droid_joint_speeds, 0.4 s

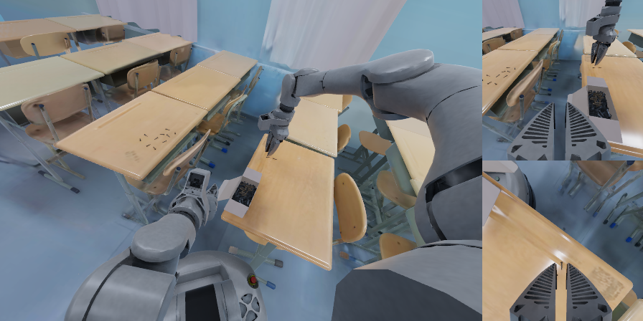R joints 48 -41 -133 -58 31 -8 61, 595 -379 42, 1 0 -100, 100 -2 1, 21. L joints 80 1 45 -154 27 74 -2, 384 -56 120, 73 -34 -60, -43 -90 0, 23. Base. Head -18 48. Camera 53 8 613, 63 -29 -72, -26 -95 17

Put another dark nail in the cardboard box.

[-0.05, 0.03, 0.00, 0.07, 0.00, 0.02, 0.00, 0.81, 0.00, 0.00, 0.00, 0.00, 0.00, 0.00, 0.00, 0.80, 0.000, 0.000, 0.000, 0.00, 0.00]
